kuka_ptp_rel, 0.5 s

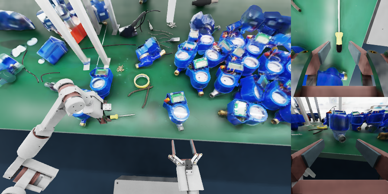R joints 92 -85 -129 -115 -44 51 46, 508 -110 53, 97 7 -22, 8 -100 0, 76. L joints -135 -78 133 -93 -45 113 32, 619 244 58, 1 -10 -100, -99 -12 0, 47. Torso joints 422. Base. Camera 443 22 705, 39 6 -92, 3 -100 -5

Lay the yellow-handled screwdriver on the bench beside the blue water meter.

R: GRIP(78.2)
L: PTP_REL {A1 1.71, A2 0.35, A3 0.66, A4 0.52, A5 1.42, A6 -2.44, A7 1.03}
L: GRIP(46.2)
